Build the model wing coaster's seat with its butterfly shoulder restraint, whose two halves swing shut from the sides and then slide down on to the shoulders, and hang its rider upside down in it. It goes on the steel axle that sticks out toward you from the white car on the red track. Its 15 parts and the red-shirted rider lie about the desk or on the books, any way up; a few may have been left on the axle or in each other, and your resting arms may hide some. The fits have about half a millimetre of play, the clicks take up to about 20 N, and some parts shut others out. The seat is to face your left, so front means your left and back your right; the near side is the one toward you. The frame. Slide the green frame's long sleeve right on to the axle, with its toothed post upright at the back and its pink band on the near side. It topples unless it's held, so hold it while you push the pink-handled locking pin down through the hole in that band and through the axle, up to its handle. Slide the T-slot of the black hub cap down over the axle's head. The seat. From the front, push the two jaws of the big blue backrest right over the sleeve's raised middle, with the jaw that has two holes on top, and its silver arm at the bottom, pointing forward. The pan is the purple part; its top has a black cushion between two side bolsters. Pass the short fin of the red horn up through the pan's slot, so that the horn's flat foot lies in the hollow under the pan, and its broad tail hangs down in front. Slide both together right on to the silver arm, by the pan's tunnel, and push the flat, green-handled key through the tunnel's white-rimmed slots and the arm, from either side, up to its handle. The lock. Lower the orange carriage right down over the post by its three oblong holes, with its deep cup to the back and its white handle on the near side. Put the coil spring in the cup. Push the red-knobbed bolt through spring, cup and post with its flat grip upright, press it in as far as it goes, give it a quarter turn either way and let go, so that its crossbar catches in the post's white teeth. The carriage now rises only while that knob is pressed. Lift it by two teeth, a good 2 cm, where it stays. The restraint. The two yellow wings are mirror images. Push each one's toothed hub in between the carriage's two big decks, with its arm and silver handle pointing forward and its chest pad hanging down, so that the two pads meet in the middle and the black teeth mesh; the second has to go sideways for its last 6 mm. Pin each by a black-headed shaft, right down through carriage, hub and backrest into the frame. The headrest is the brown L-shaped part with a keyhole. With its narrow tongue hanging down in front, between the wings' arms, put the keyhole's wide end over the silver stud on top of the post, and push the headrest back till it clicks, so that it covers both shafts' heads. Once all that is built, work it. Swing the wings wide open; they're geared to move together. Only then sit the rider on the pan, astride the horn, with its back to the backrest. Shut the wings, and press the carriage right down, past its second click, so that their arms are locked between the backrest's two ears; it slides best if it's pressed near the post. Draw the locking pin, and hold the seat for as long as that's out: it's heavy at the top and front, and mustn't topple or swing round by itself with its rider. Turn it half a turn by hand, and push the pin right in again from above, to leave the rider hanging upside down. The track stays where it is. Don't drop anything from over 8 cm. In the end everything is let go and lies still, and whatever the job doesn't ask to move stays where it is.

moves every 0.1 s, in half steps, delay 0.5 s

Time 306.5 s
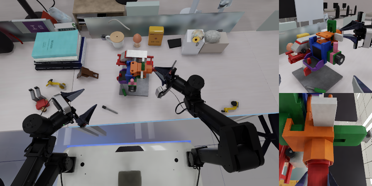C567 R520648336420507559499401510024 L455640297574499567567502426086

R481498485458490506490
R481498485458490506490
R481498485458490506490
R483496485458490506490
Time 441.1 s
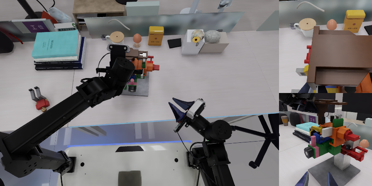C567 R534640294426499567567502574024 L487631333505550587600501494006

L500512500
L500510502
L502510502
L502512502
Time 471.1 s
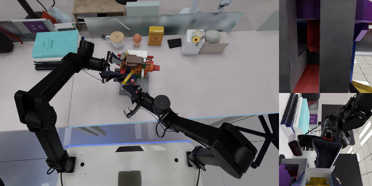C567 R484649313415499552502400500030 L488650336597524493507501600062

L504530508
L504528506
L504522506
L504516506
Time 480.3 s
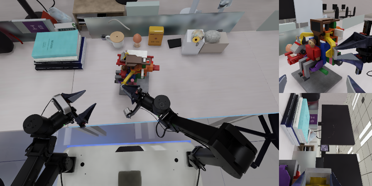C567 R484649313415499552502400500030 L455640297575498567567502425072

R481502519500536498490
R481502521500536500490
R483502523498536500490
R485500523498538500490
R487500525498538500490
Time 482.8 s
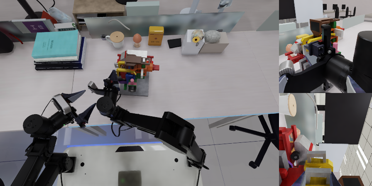C567 R475650333506499600500400499030 L455640297575498567567502425072

R500500502498500500514
R500500502498500500512
R500500500500500500509
hold
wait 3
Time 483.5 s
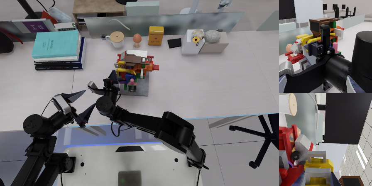C567 R475650333507500600499400500040 L455640297575498567567502425072

hold
hold
hold
hold
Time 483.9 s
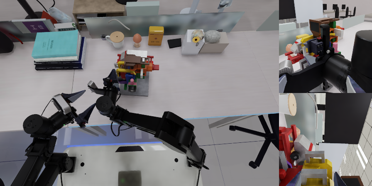C567 R475650333507500600499400500040 L455640297575498567567502425072

L482500509500492500500
L463500518500484500500
L447500523500476500500
L439500525500474500500
L431502524498470500500
L427500522500470500500
L449502515498480500500
R497500474 L449500511498480500500
R497500448 L437498511500474500500
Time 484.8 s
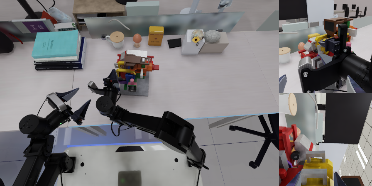C567 R475650333507500600499400500040 L446640302564498577577502436072

R496498452 L450498507500480500500
R500492454499500512500 L454498506500482500500
R505492450501500520500 L446498503500478500500
R512488465500500532496 L462498502500486500500
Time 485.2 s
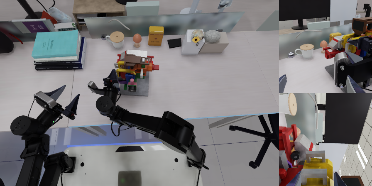C567 R475650331507500600499400500040 L432641305548498588588502452072

R509486480500496540500 L488498501
R514484495500496544500
R512488497500496544500 L502496498
R510492497500496544500 L502496498
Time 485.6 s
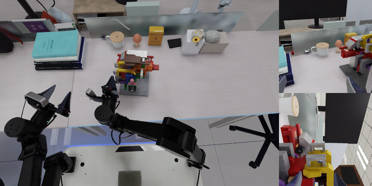C567 R475649323506500600504400499040 L422641307536499593593502464072

R512492497500496544500 L502496500
R512492497500496544500
R512490497500496544500
R512492495498496544500
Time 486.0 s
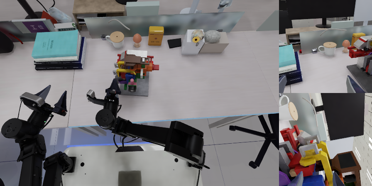C567 R477646320504500600530405499037 L420641307533499594594502467072

R512492495498496544500
R512494495498496544500
R512496495498496544500
R514496495496496544500
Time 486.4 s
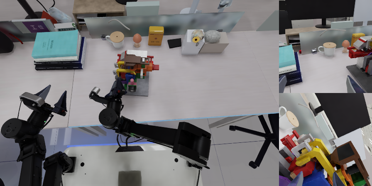C567 R480643319502501600555417499037 L421640307534499594594502466072

R514496495496498544500
R514496495496498544500
R514498497496498544500
R514498497496498544500
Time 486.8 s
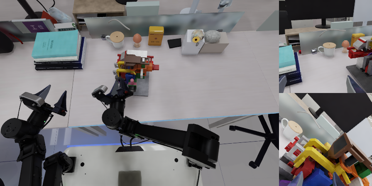C567 R482641318500502600576435501037 L421640307534499594594502466072

R514500497496498544500
R514500497494498544500
R514500497494498544500
R514502499494498542500
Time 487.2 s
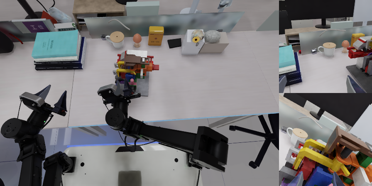C567 R486639317497504600593462504037 L421640307534499594594502466072

R514504501494498542500
R516502501494498542500
R516502501494500542500
R514502503492500542500
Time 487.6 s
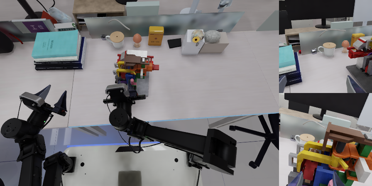C567 R488638316495505600599486506037 L421640307534499594594502466072

R514504503492500542500
R514506503492500544500
R516506503492500542500
R516506503492500542500
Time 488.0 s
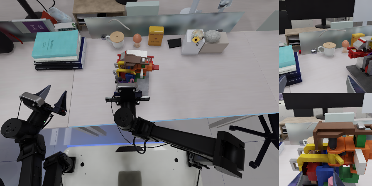C567 R491638316493507600599514506037 L421640307534499594594502466072

R514506503492500542500
R514508503490500542500
R514508503490502542500
R516508503490502542500
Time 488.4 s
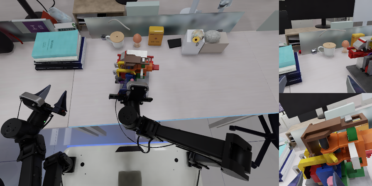C567 R494637317491509599591541505037 L421640307534499594594502466072

R516508503490502542500
R516508501488502541500
R514510501488502539500
R516512499488502539500
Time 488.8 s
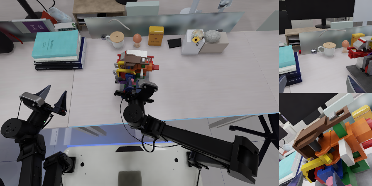C567 R497637318489511599576565501037 L421640307534499594594502466072

R516512499488504539500
R516510499488504539500
R514512501488504539500
R510510501493502526500
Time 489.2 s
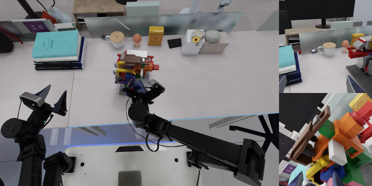C567 R501637318487514598556583496037 L421640307534499594594502466072

R508510498493502524500
R510510499491504528500
R510508499491504524500
R510512499491504522500
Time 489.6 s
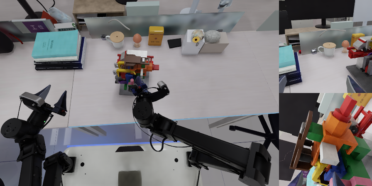C567 R504638318486517598532594489037 L421640307534499594594502466072

R512512499491504526500
R508510500493502518500
R502508500496500506500
R500508500
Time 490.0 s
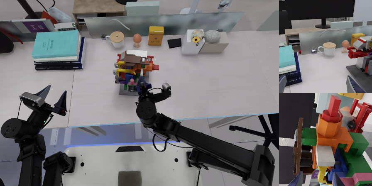C567 R506638318485518597513598484037 L421640307534499594594502466072

R500508500
R500508500
R500508498
R500506500
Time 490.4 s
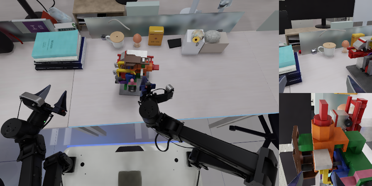C567 R508638318484519597503598481037 L421640307534499594594502466072

R500504500
hold
hold
hold
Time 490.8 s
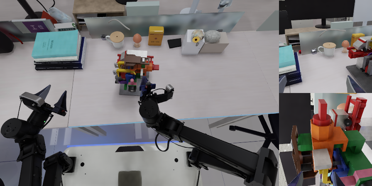C567 R508639318484520597504598480037 L421640307534499594594502466072

hold
R499502518
R498504534502502500500
R492502542
R488498543
R488498537
R490496530
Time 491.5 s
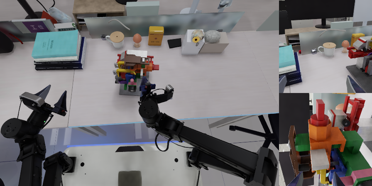C567 R508641320485521597505598479037 L421640307534499594594502466072

R493496516
R494500506
R496514500498498496500
R498526496494498492500
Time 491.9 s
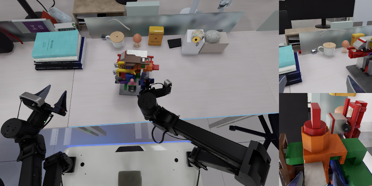C567 R507642328486521597504598479037 L421640307534499594594502466072

R500538494491496489500
R502548494489496485500
R500554494487496485500
R498562492485494483500
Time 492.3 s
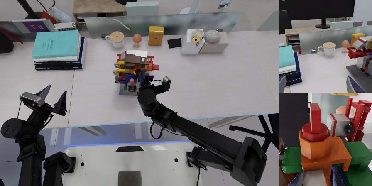C567 R507642329486520597503598480037 L421640307534499594594502466072

R499566490485494483500
R497568490485492483500
R497566490485492483500
R497572490485492481500
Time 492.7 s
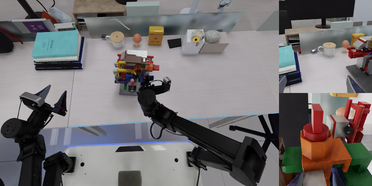C567 R507643329487520597503598480037 L421640307534499594594502466072

R497576490483492481500
R497578490483492481500
R494534494492492492500
R492516498496494496500
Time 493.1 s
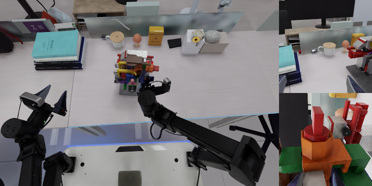C567 R507644329487519597502598481038 L421640307534499594594502466072

R490502499500494500500
R490490499502496502500
R490492499
R494498500
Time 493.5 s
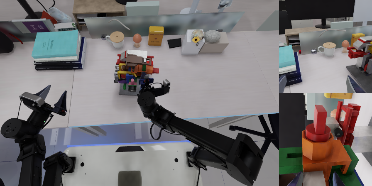C567 R508648329488521597504598480038 L421640307534499594594502466072

hold
hold
hold
R498498500512498501500
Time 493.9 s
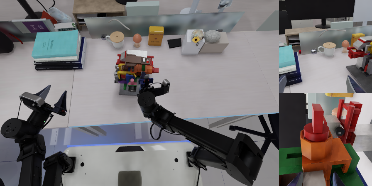C567 R507648329486520597503598480037 L421640307534499594594502466072

R496496498524498501500
R494490496532500502500
R492488496534500502500
R494488496522498501500
R496488496510498501500
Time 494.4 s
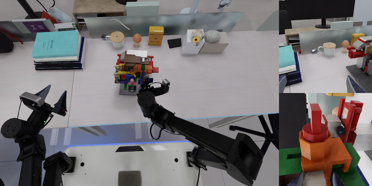C567 R507648329486518597503598482037 L421640307534499594594502466072

R498492496504498500463
R498494496502498500463
R498500498500498500477
R498502498500498500477
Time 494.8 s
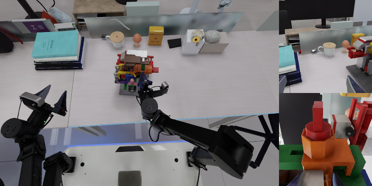C567 R506648329486501599503600499037 L421640307534499594594502466072

R498500498500498500477
hold
hold
hold
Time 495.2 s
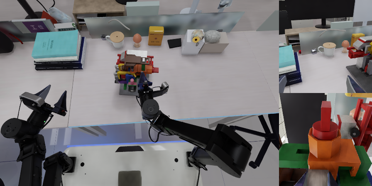C567 R506646329486499599502600501025 L421640307534499594594502466072

hold
L517494517492504498460
L532486534484510495460
L544488544478512497472
L550494547476512499491
L542500536480508501500
L546502530480508503500
L556502531478510505500
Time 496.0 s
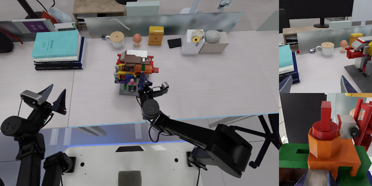C567 R506646329486499599502600501025 L424638310538502593593499462039

L561504529478512507500
L563508523478512509500
L567512519477512511500
L565512517479512513500
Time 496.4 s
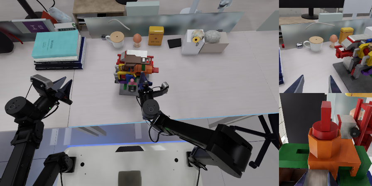C567 R506646329486499599502600501025 L434637317545515588589492455031

L566514511481512513500
L568514505483514515500
L570514502483514515500
L568516498483512517500
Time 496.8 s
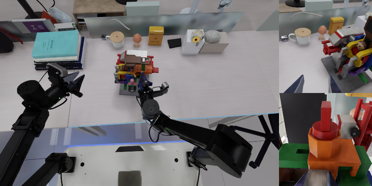C567 R506646329486499599502600501025 L447637323553529580585489448031

L569518492485514519500
L567518489487514519500
L567518483487514521500
L561518481489512521500
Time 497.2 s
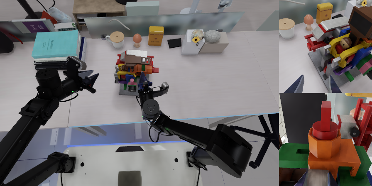C567 R506646329486499599502600501025 L461639324557543570580489441031

L551516481491512518500
L535514486493508514500
L529510487495506512500
L525508487497506510500
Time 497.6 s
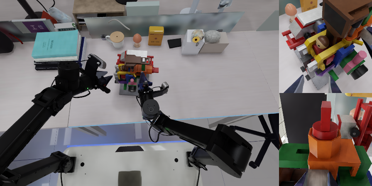C567 R506646329486499599502600501025 L476642322558556559575493434031

L521508487497506510500
L514506491500504508500
L512506493500504506500
L510504493500504506500
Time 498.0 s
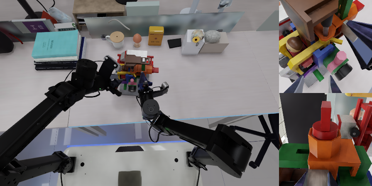C567 R506646329486499599502600501025 L484644319557563552570496429031

L512504493500504506500
L512504493498504506500
L508504494498502506500
L502502496
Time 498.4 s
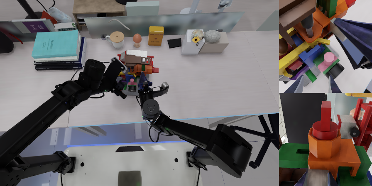C567 R506646329486499599502600501025 L488645317556566550568498427031

hold
hold
hold
L510514507500504502500
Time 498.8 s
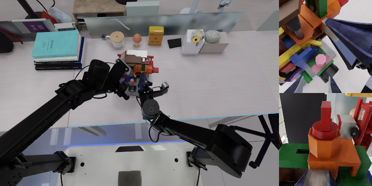C567 R506646329486499599502600501025 L491646316555569547566499425031

L517524513
L521526515500506500500
L519518511502506498500
L514510507502506498500
L510508505
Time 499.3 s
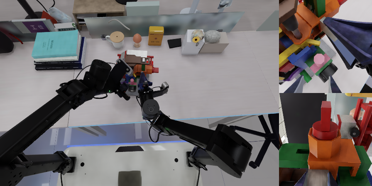C567 R506646329486499599502600501025 L491646316554569547566499425031

L510510505
L512512507
L512512507
L512512505
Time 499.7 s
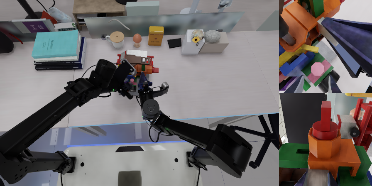C567 R506646329486499599502600501025 L494650319555570546564500423031

L510510505
L508506502500500498470
L504504502500500498470
L502502500500500498485
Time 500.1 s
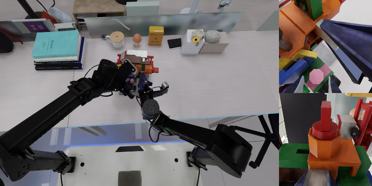C567 R506646329486499599502600501025 L496652320555570545564500423031

L502502500500500498487
L502502500500500500487
L502502500500500500487
hold
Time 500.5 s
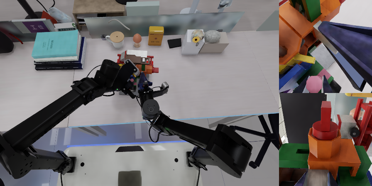C567 R506646329486499599502600501025 L497653321556569545563500422015

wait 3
L500494500
L500488500
L500484500
L500480500
L500478498
L498474498
L500500500500500500490
L500500500
hold
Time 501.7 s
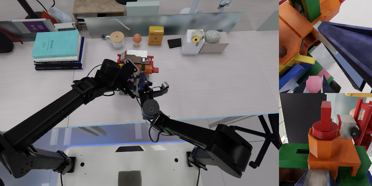C567 R506646329486499599502600501025 L497653321555571545563500423015

L500494500
L500494500
L500490500
L500484500
